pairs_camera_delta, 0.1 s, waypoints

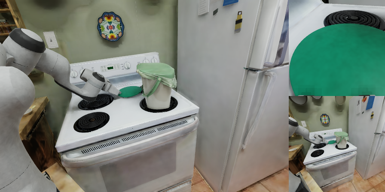R -199 -36 1075, 69 39 61, 51 33 -79, 41. Camera 438, -9 -90 -43

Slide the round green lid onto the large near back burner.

position x=-1 y=-9 z=-15 rotation rx=-1.0 ry=+0.6 rz=+1.7 grip=-13
